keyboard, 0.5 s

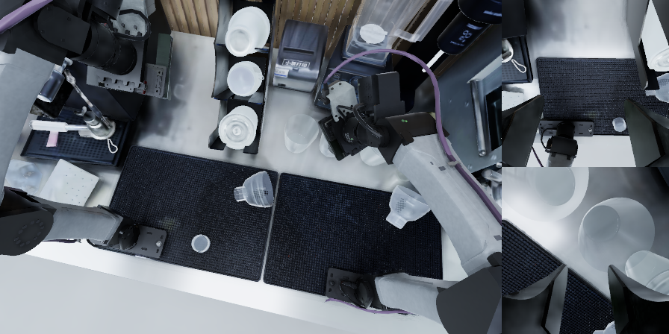R 219 611 270, -19 87 45, 84 -9 53, 44. L -204 440 309, 10 89 44, 98 -1 -21, 87. Camera 740, 0 95 32, 100 0 0

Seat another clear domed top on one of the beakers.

R> d11 f1 s43 i4 e19 l4 z11
